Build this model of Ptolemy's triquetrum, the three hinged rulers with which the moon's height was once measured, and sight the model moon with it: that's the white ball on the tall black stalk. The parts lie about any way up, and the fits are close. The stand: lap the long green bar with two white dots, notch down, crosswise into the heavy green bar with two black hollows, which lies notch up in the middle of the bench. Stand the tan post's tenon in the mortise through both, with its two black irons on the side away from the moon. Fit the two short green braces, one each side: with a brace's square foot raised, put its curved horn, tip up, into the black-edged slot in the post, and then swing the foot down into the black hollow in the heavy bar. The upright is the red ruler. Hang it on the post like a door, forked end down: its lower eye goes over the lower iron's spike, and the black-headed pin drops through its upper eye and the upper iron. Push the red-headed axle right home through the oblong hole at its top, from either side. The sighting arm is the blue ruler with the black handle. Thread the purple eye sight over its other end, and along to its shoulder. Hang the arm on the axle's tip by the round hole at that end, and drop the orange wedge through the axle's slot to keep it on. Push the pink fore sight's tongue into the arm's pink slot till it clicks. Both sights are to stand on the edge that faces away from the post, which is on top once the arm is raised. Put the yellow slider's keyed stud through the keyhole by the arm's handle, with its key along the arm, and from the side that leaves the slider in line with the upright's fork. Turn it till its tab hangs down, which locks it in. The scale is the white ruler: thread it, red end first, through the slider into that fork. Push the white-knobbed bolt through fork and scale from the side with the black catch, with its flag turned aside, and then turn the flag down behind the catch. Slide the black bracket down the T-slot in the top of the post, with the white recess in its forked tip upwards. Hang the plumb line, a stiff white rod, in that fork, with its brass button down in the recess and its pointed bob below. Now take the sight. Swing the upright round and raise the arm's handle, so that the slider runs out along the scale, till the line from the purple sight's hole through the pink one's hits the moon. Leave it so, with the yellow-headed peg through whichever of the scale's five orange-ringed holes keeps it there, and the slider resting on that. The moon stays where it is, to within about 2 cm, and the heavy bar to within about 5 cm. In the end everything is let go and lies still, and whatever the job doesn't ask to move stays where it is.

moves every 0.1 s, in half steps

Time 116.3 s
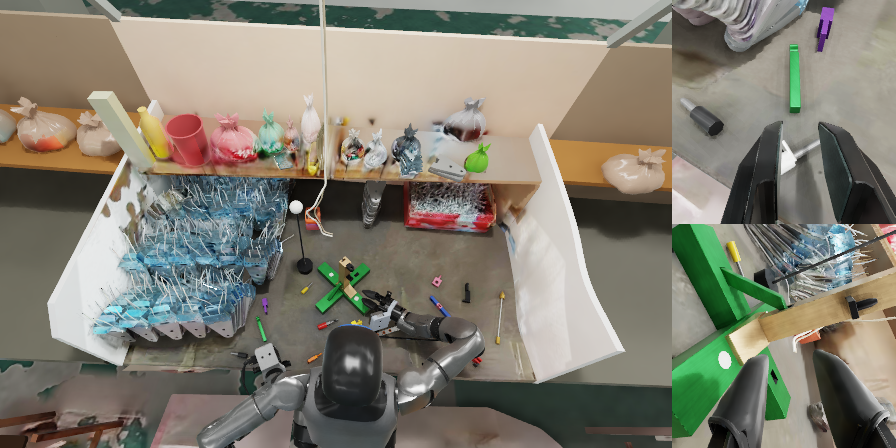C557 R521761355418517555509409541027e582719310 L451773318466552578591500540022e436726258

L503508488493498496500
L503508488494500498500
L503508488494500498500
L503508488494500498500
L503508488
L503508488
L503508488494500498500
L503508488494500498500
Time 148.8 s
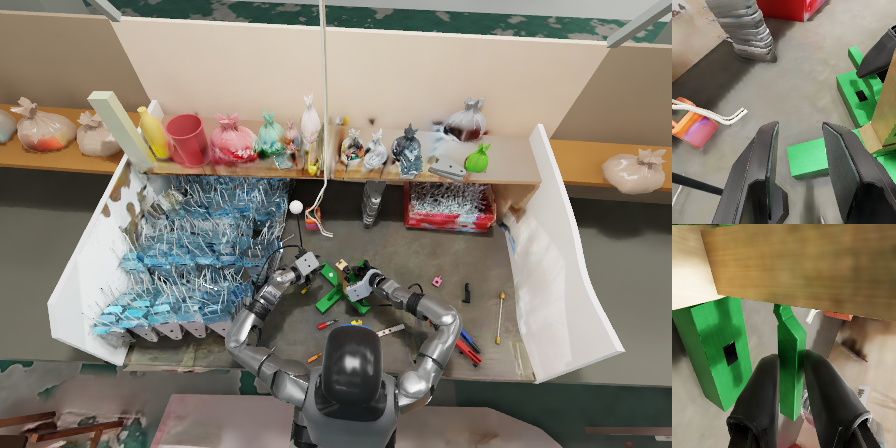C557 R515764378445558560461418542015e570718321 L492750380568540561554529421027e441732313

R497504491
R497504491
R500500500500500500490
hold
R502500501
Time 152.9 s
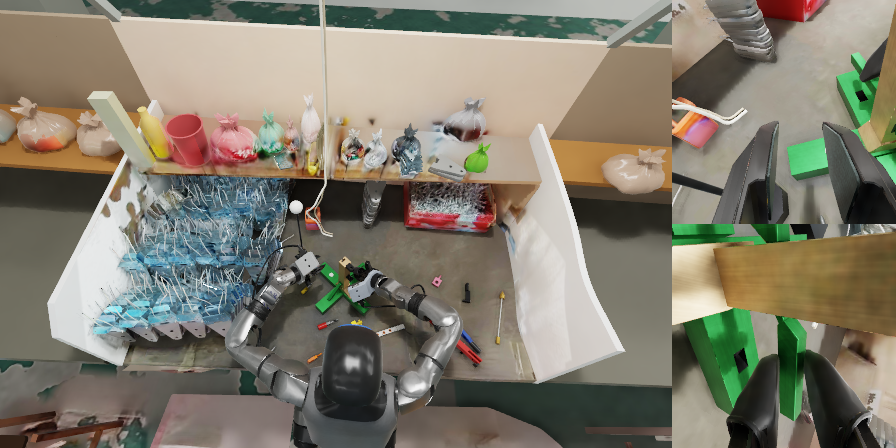C557 R515765377441557557465418546015e571719320 L492750380568540561554529421027e441732313

R505498503
R505498503
R507498504
R507498504
R507498504
R505500503497504505490
R503500502492502509490
R502502501487502516490
R505504503485504516490
R505506503485504516490
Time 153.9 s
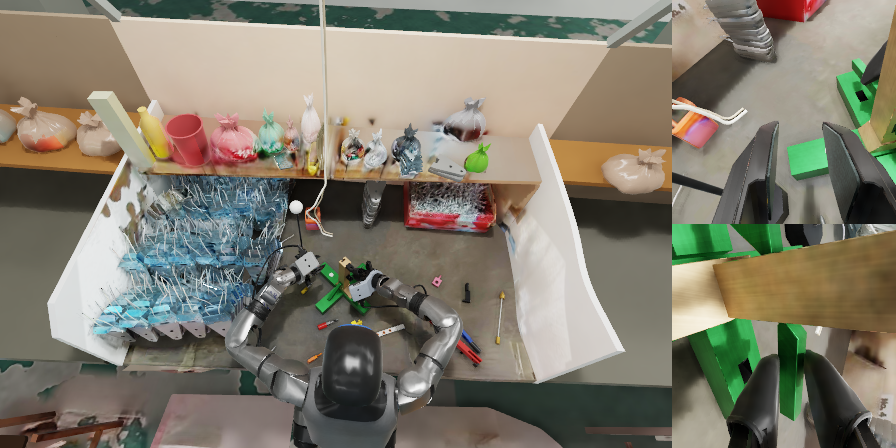C557 R514766376436556553472419551015e571721320 L492750380568540561554529421027e441732313

R504504505483504515490
R502504504483502515490
R505504503482504517490
R505504503483504515490
R505504503483504515490
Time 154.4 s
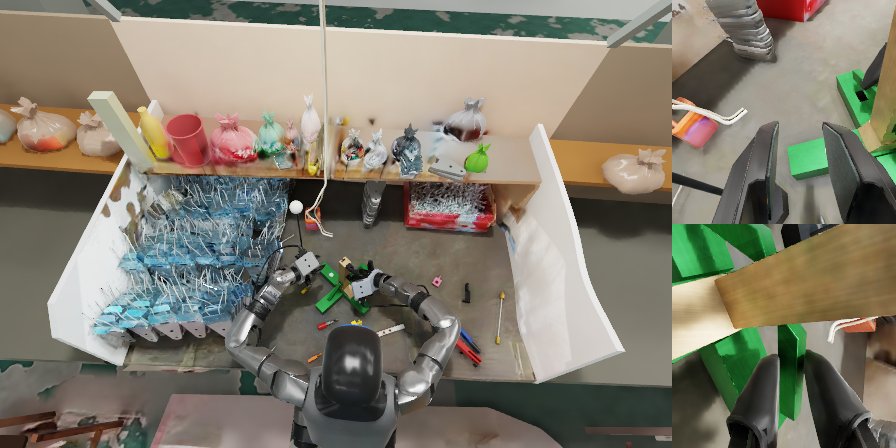C557 R514767376430554546480423560015e571723320 L492750380568540561554529421027e441732313

R505504503481502514490
R503504502480502516490
R505502503482502512490
R505502503483502511490
R505502503485502509490
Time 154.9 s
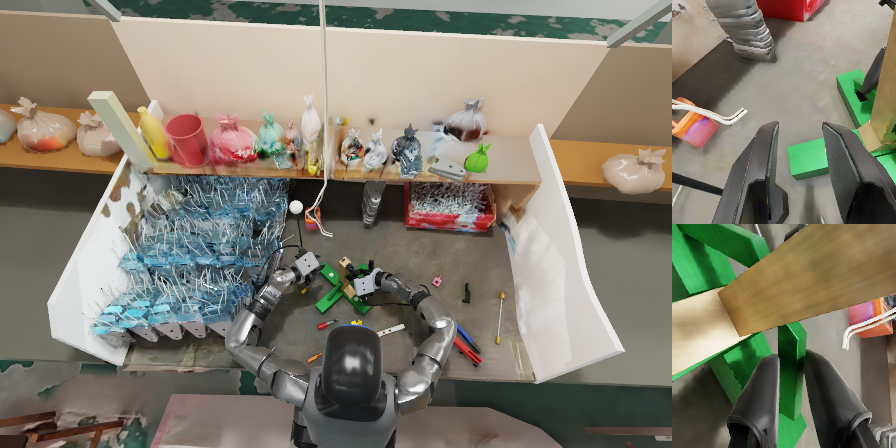C557 R513768375424553537486430570015e569726321 L492750380568540561554529421027e441732313

R507500504487502508490
R507500504492504504490
R507500504496504502490
R507500504
R508500506
R507500504
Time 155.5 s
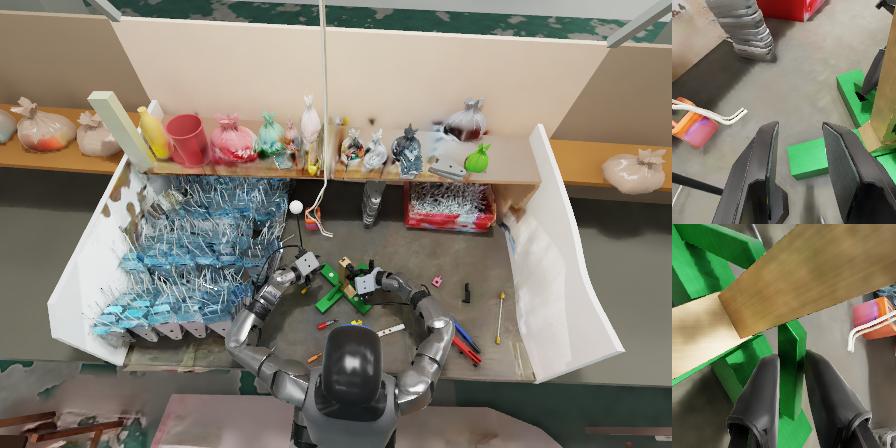C557 R513768375422552535488433573015e568727321 L492750380568540561554529421027e441732313

R507500504
R508500506
R508500506
R506502506493504503490
R506502506489504505490
R506502506488504507490
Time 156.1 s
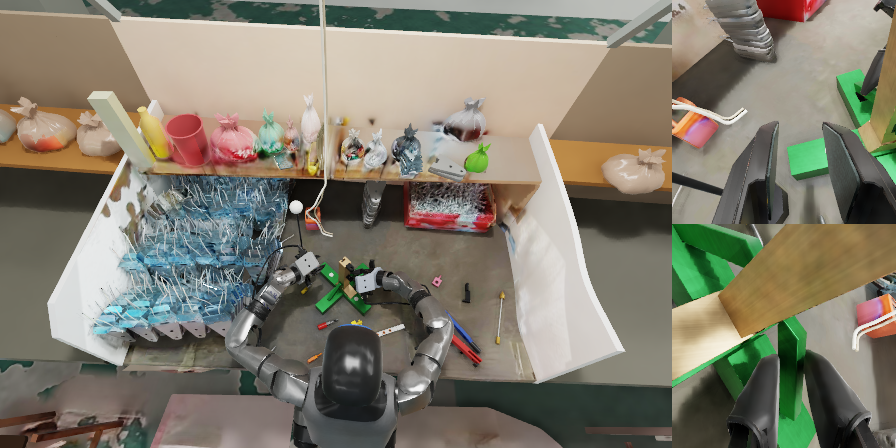C557 R513769375421552533489435575015e568728321 L492750380568540561554529421027e441732313

R502500504490502508490
R503502502490502508490
R503502502491502506490
R503502502490502508490
R502504501488502511490
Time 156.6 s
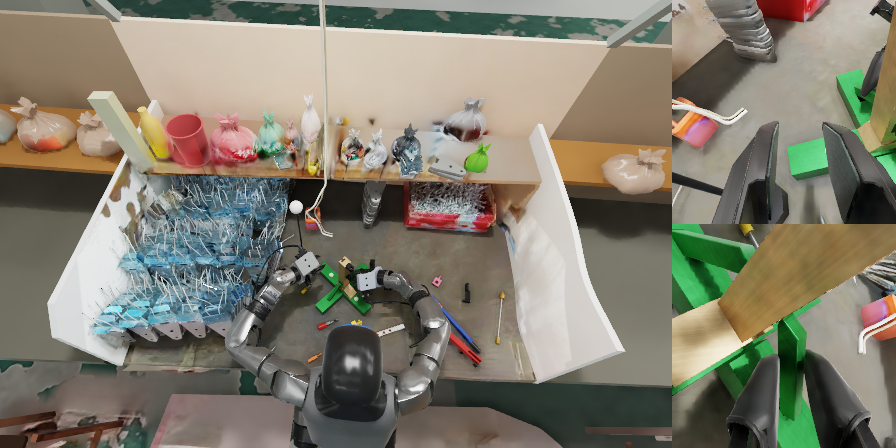C557 R513769375419550530492439579015e566730322 L492750380568540561554529421027e441732313

R502504501487502513490
R503502502487502513490
R503504502490502508490
R505506503495504504490
R503506502
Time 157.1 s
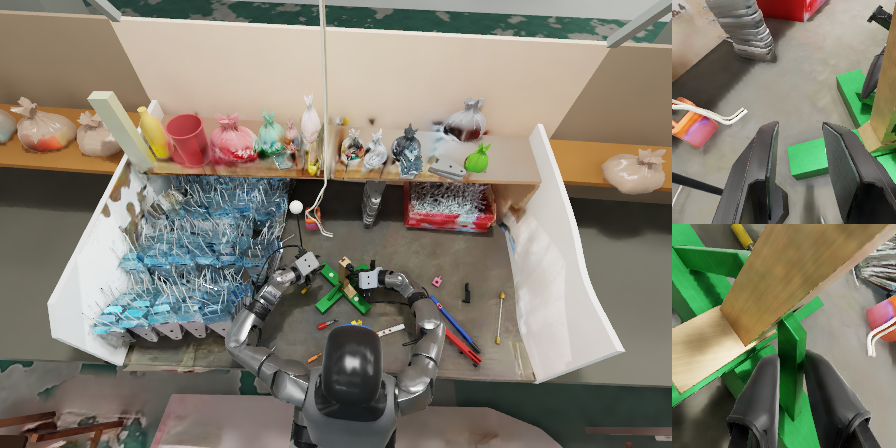C557 R512769374415545526496444583015e564733322 L492750380568540561554529421027e441732313

R503506502
R500500500500500500490
hold
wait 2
R500500500500500500514
R500500500500500500512
